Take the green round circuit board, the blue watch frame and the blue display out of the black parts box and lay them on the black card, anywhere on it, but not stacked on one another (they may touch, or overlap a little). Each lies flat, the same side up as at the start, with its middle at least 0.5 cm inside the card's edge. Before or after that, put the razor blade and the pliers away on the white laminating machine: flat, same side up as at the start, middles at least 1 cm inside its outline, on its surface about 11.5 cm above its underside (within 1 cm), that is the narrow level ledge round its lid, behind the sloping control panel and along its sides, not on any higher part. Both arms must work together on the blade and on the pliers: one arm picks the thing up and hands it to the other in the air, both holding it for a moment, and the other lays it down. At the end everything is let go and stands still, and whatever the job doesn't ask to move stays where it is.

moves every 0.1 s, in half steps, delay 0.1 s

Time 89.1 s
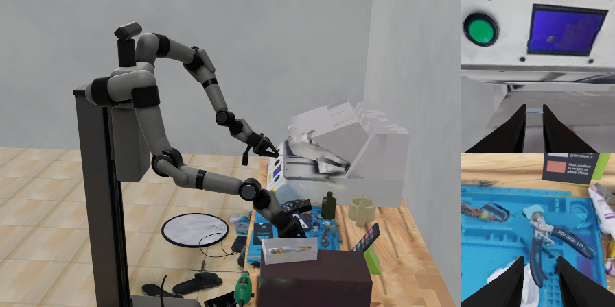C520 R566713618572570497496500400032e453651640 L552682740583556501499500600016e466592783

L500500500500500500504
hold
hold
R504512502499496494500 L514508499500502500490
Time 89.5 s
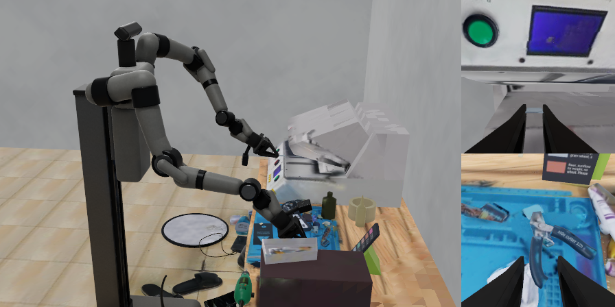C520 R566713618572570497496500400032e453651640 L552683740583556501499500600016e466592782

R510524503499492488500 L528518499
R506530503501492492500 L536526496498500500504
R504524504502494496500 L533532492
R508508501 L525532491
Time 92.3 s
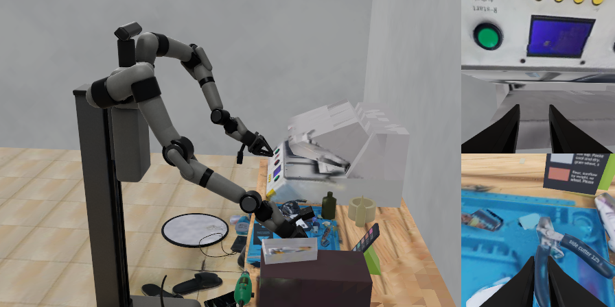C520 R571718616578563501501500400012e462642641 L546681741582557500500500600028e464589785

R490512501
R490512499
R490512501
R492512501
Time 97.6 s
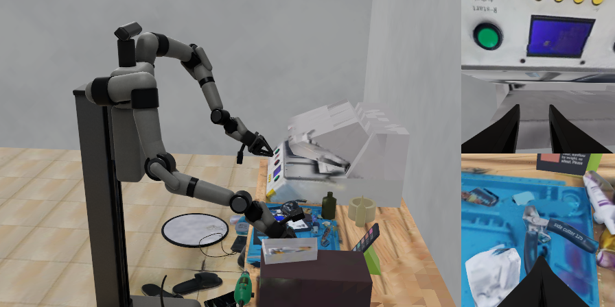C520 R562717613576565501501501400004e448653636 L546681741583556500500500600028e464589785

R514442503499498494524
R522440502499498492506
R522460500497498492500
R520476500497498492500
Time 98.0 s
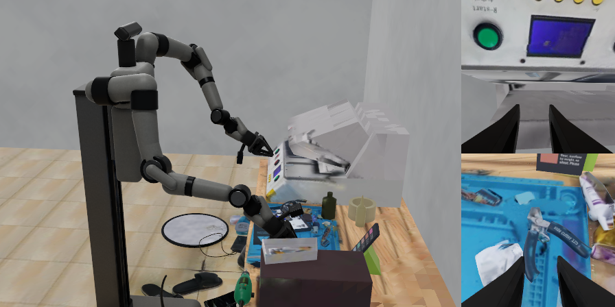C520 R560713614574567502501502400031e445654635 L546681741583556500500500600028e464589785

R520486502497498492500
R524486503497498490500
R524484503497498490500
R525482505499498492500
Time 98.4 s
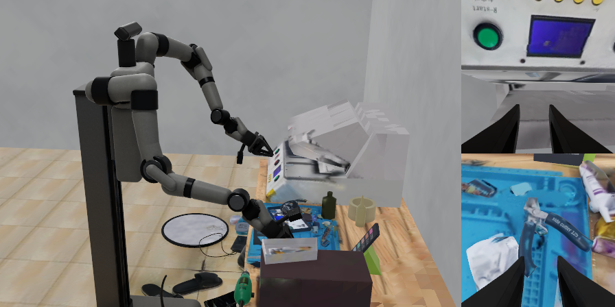C520 R559717613574567501501501400031e445654635 L546681741583556500500500600028e464589785

R523476504499498492500
R521476504499498492500
R519476504497498492500
R519476504497498494500
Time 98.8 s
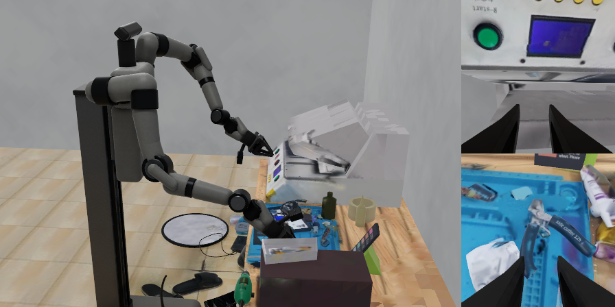C520 R560717613575566501501501400031e446654635 L546681741583556500500500600028e464589785

R518476502499498494500
R519474504499498494500
R518476502499498494500
R514480503
R510486501
R506492501
R504494502
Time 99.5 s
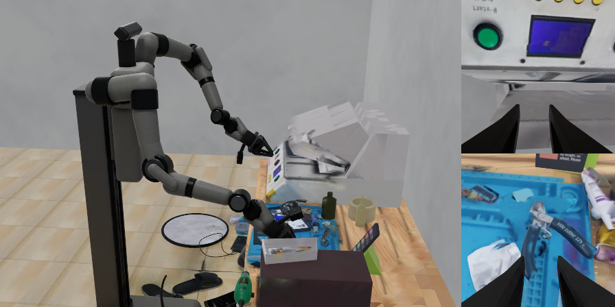C520 R561717613576565501501501400032e446654635 L546681741583556500500500600028e464589785

R504494500
R502496500
hold
hold
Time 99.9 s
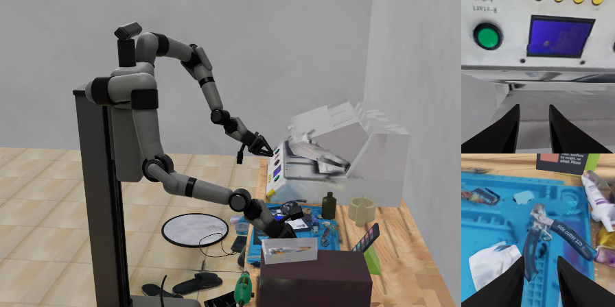C520 R561716613576565502501501400032e446654635 L546681741583556500500500600028e464589785

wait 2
R507484505498506504494
R513468513499510510494
R520476516499510508500
R522496514501506506500
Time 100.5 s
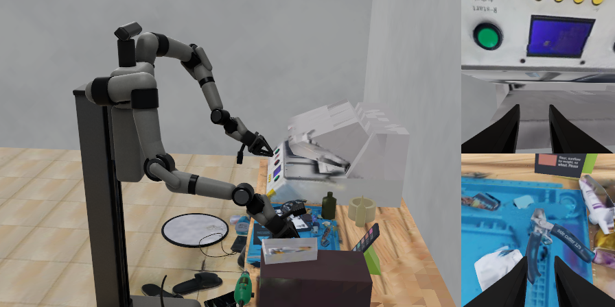C520 R563712614574567498498500400026e448653636 L546681741583556500500500600028e464589785

R505514508501504506500
R498510500
R494508497
R494506497
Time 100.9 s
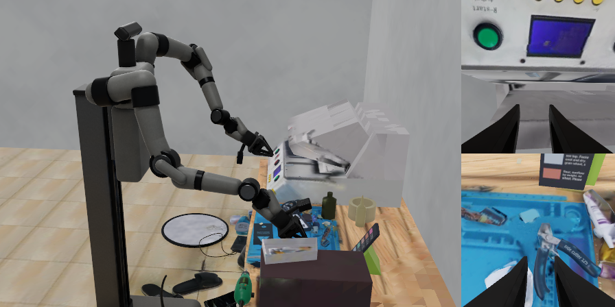C520 R566711616573568498496501400026e452651637 L546681741583556500500500600028e464589785

R494506497
R494508497
R494508499
R496506500
R496504500
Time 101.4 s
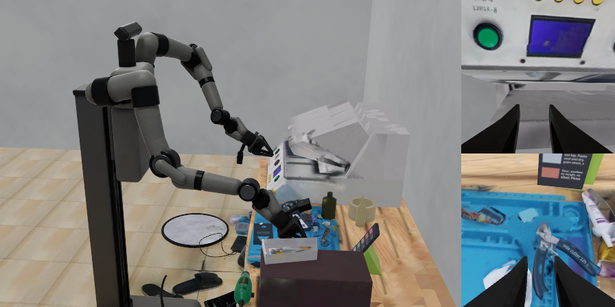C520 R566711616573568497496500400026e452651637 L546681741583556500500500600028e464589785

hold
hold
hold
hold
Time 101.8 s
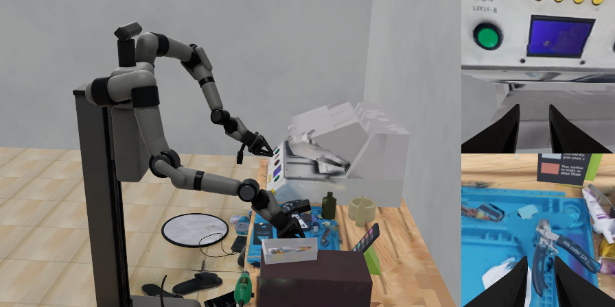C520 R565712616572569497495500400026e452651638 L546681741583556500500500600028e464589785

R498512500
R496526500
R498530500
R502520500500498500500
R506510499
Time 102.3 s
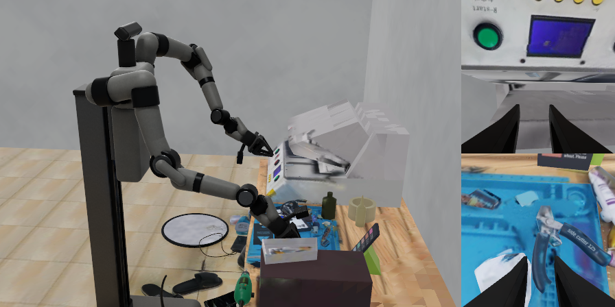C520 R563718616571570496495500400026e452651638 L546681741583556500500500600028e464589785

R514498501
R514494495
R509496487
R506498485
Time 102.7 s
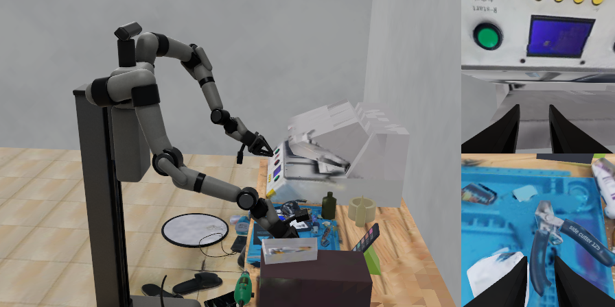C520 R564720616571570497496500400026e454649639 L546681741583556500500500600028e464589785

R505502493
R504502498
R504504500
R503504506502500500495
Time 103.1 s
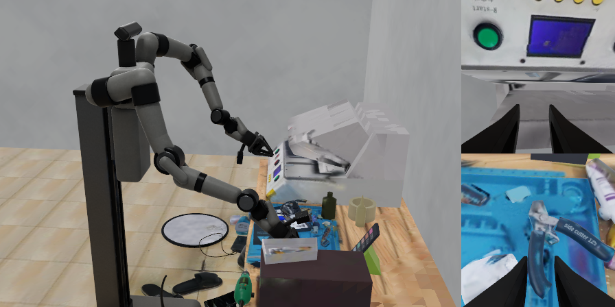C520 R564721614572570496495499400026e455648639 L546681741583556500500500600028e464589785

R501504510502500500495
R503498508500500498476
R502502504500498500479
R500502502500500500481
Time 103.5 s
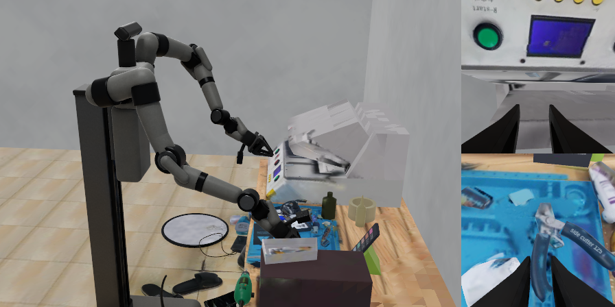C520 R565720615572569496496500400020e456648639 L546681741583556500500500600028e464589785

R500502502502500500481
R500500502502500500481
hold
R496484502
R490470501
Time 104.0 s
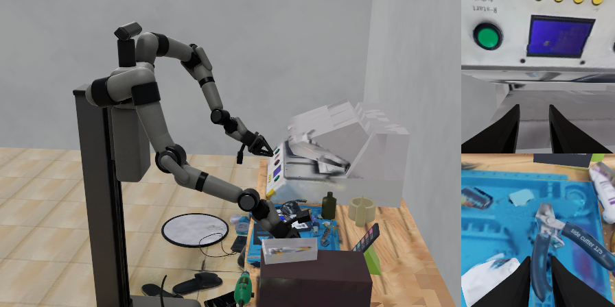C520 R565720615572570497496500400019e456648639 L546681741583556500500500600028e464589785

R488466497
R485470490
R489486493
R496496496
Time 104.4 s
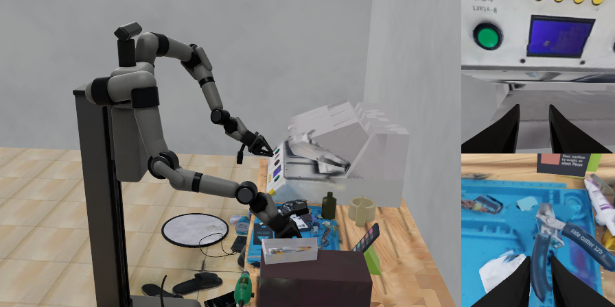C520 R563714616572569497496501400019e450652638 L546681741583556500500500600028e464589785

hold
hold
R498502496
R498500496
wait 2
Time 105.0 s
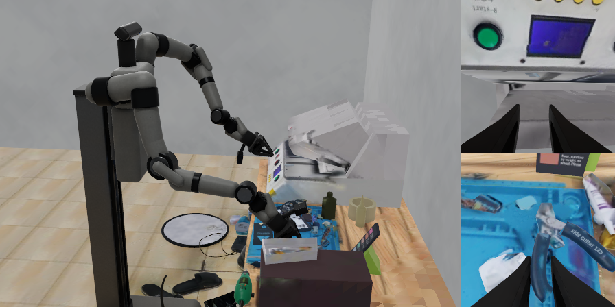C520 R563714615572570497496500400019e450652637 L546681741583556500500500600028e464589785

hold
hold
R494476501 L491496489500506502512
R488452501500498498490 L484494480502514502512
R473430513496480498490 L472486459506526501507
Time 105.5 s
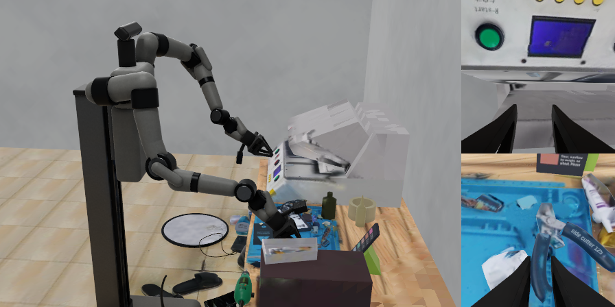C520 R562711616572570497496501400019e447653635 L546681740582557498502500600036e463588785

R458422524494464501490 L462482448508534503500
R454450539492446501490 L455476434508542503500
R454478543488436501490 L454470430510544501500
R455492549488430499490 L450472429510546499500
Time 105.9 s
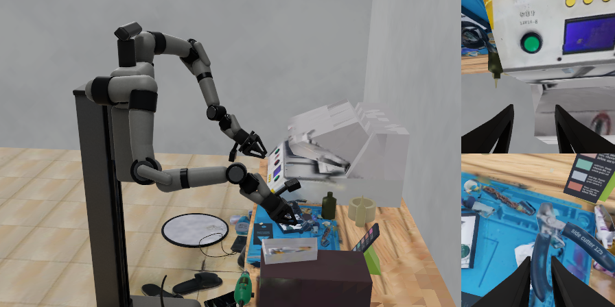C520 R556696623571569516525496403019e438652624 L537678729579559481527494596039e462583784

R456486545488430497490 L450472427510546499500
R460480544489430495490 L448474425512546499500
R463480546489428493490 L449472419512548497500
R467474546491428489490 L447472419510550495500
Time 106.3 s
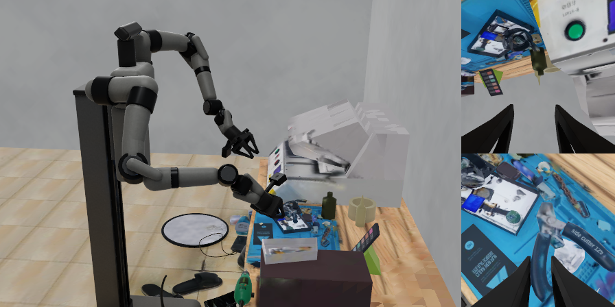C520 R546695635556569545569490428019e432645612 L527673715570561463555486582039e461577782

R465474546491430489490 L445474421509550493500
R462480544493430491490 L451484419509546493500
R463480548495430490490 L457490414509544493500e522500476
R467476548497430490490 L481510419506534495500e535520470
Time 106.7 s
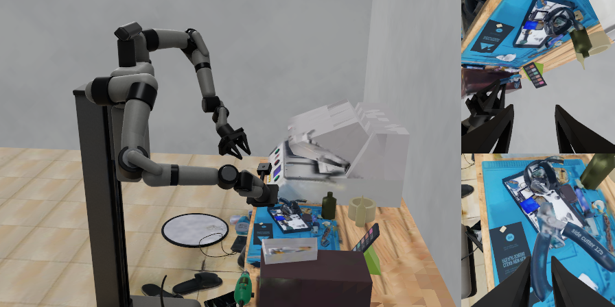C520 R538691647533568566594482472019e433638608 L517669700559561446578477559039e464574778

R467474554499428488490 L509526429502520498500
R465472572501436490490 L522544445502508502500
R463468588501446492490 L523544453
R472474575501468494490 L519534466
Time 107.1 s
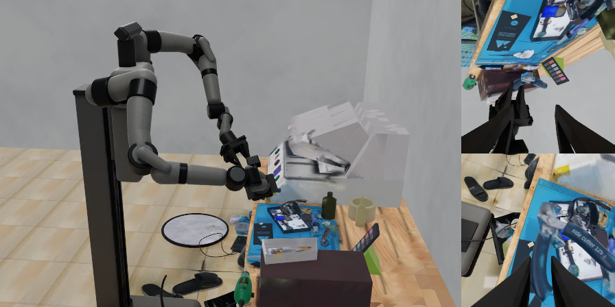C520 R530687658504567574596476517019e439636610 L520674687553560441584474548039e471579772

R486480554500488496490 L512526477
R496492523 L505514487
R498500504 L501504494
R501502494
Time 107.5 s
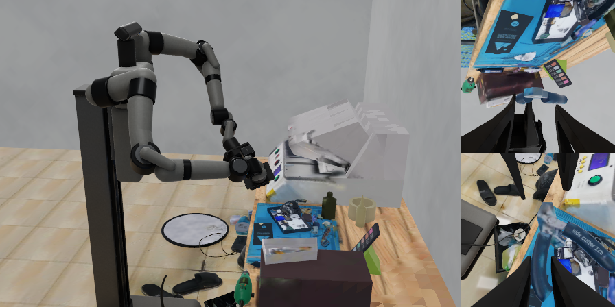C520 R526683669497566575592473527019e441637611 L522678683552561440584474548039e474584768

R501504494
R502504496
R504502496
hold
hold
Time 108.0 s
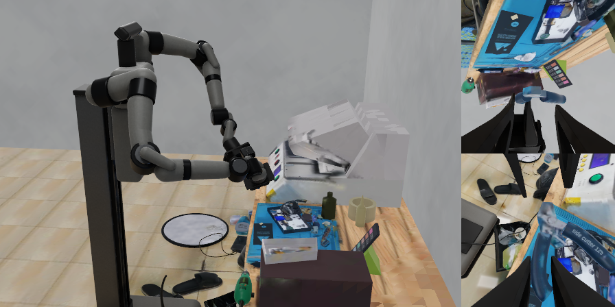C520 R526683668497567574593474527019e441637611 L522678683552561440584475548039e474584768

hold
hold
L503510494498502500500
L507520487
L508524483
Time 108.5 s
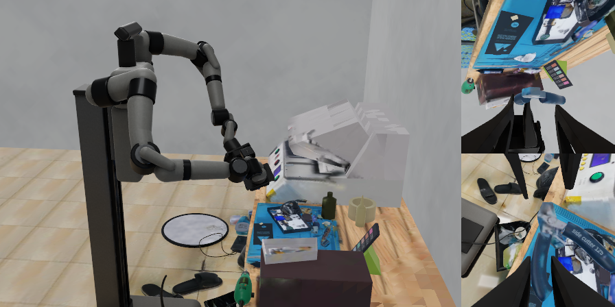C520 R526684668497567574593474527019e441637611 L523679683552561441584475548039e475585768

L508518479
L508512481
L507510487
L505506491e508498481
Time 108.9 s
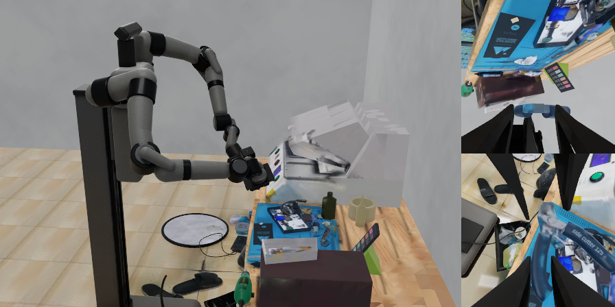C520 R526684668497567574593474527019e441637611 L524683680552561440584476548039e477589765

L503502494e506494481
L499500494500502498461
L504496496498500496461
L502498502498500498476
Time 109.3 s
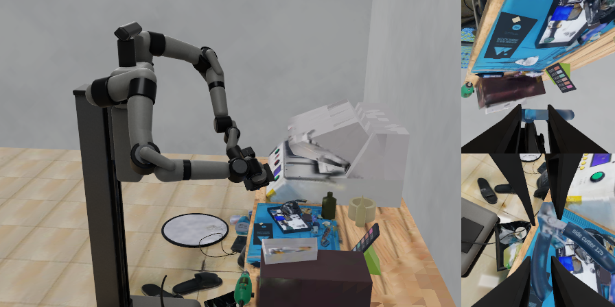C520 R526684668497567574593474527019e441637611 L525684679552561440584475548022e478589763

L500496498498502498482
L502496498498500498482
L502496500500500498482
hold
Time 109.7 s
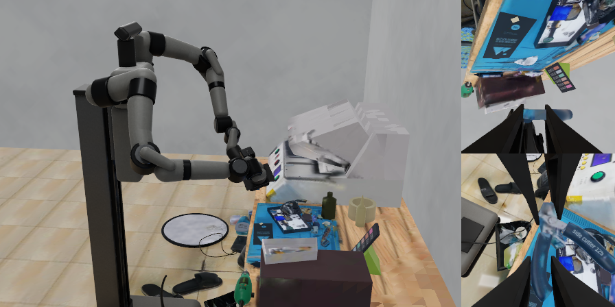C520 R526684668497567574593474527019e441637611 L525684679552561440584475548020e478589763

hold
R500498500502500498518
R500498500502500498518
R503486486500500500516
R497478476
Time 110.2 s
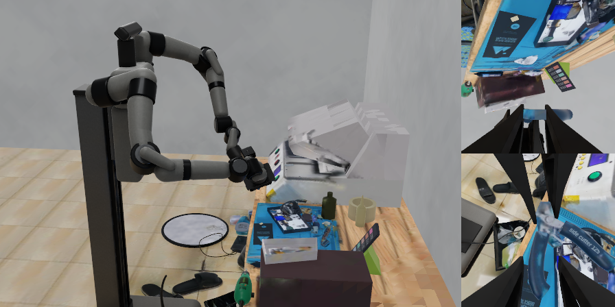C520 R527683668498567574593473526034e441636611 L525684679552560439584475548020e478589763

R512478457485496495500 L505500514500490502490
R526484443469494491500 L509498527498480504490
R544512463452490487500e542458502 L516496553497460510490
R550544481440490488500e554466520 L526496578497446512490
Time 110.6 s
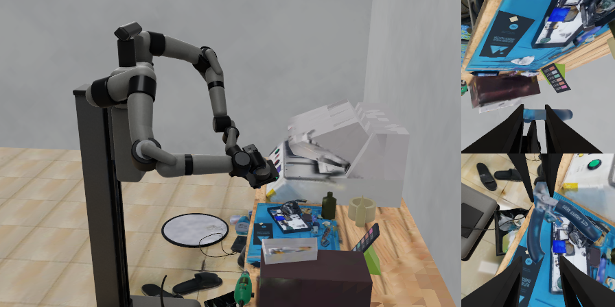C520 R531681660499577564591473533036e443632610 L525684681556561444580478555020e477589764

R556554498438492488500 L531494587495440513490
R561550504440494486500 L530494589493440513490
R561550502438496486500 L528496590489438511490
R561546504438498488500 L525496588487438509490
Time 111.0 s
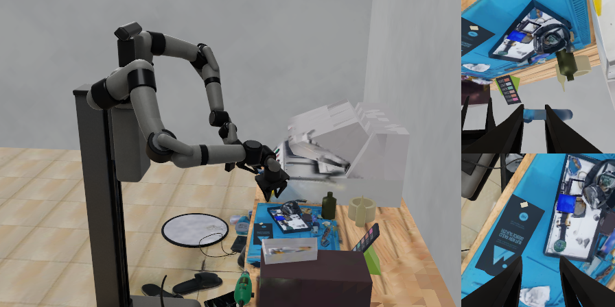C520 R542693656504597523587485547036e454628617 L532682697569564467553486584019e473587771

R559546506438500488500 L523498588487438509490
R559548506438502488500 L523496588487438507490
R545554509453504493500 L534508577488444505490
R532560515469504495500 L545520566490452505490
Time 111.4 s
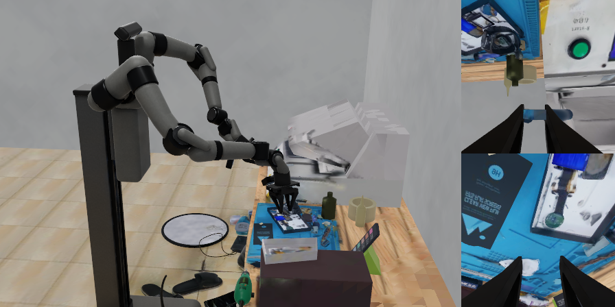C520 R553705655512597479587500549036e465628632 L537680713575565492513497599019e470589777

R515548512485500495500 L544528540494472505490
R503534514 L536530514498490502490
R502512504 L513520493
R498506500 L499510492
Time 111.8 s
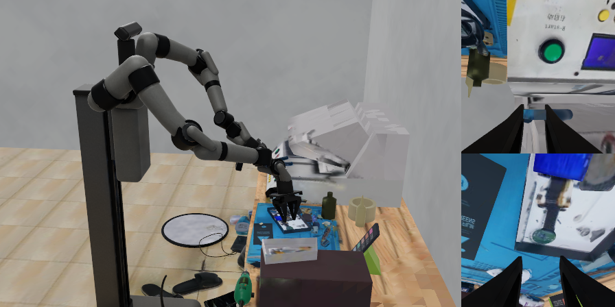C520 R556713656514594469588503548036e470629644 L546684721575566504495500600019e471593777

L498504498
hold
L498504498
L498502498
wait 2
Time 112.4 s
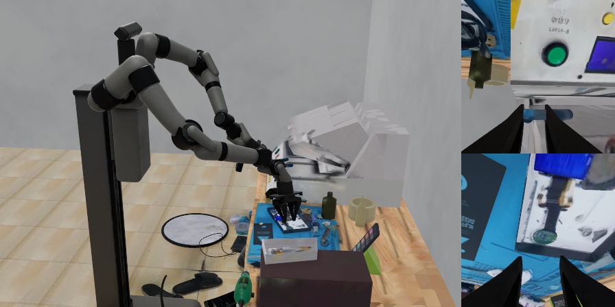C520 R556713656514594469588503547036e470629645 L546685720575566503496500600019e472594776

hold
R502512502 L514508499
R504524504500496498500 L528514497
R503526508 L538520496
R501518506502498498500 L537524490
